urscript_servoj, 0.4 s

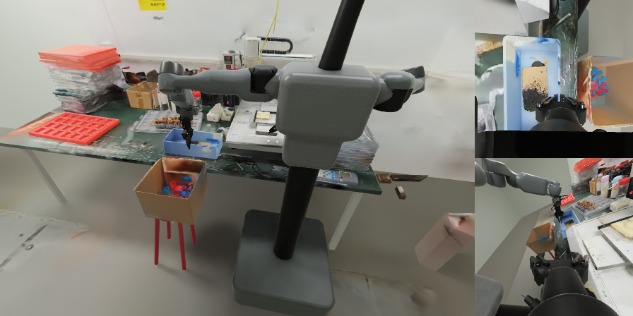R joints 20 53 -81 121 89 -20 -6, 213 175 230, -23 80 -55, 93 0 -37, 89. L joints 154 -4 -89 -79 2 -16 64, 207 641 65, -17 -5 -98, -98 0 17, 7. Camera -810 156 828, 78 15 -61, 19 -98 0
servoj([0.3461, 0.9238, -1.4119, 2.1196, 1.5589, -0.3444, -0.1124]) # right
rq_move(2) # right
servoj([2.6836, -0.0734, -1.5590, -1.3847, 0.0413, -0.2709, 1.1234]) # left
rq_move(234) # left

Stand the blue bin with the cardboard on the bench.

servoj([0.3473, 0.9241, -1.4140, 2.1196, 1.5596, -0.3433, -0.1124]) # right
rq_move(0) # right
servoj([2.6998, -0.0386, -1.5359, -1.3547, 0.0223, -0.2664, 1.0875]) # left
rq_move(255) # left
